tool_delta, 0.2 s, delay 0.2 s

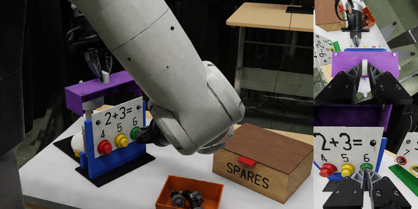R -43 512 926, -62 41 67, 73 0 68, 0. L -141 354 956, 17 97 -19, -74 0 -68, 12. Camera 611, 0 42 91, 100 0 0

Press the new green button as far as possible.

R499483440500499500500 L496499507500500500488
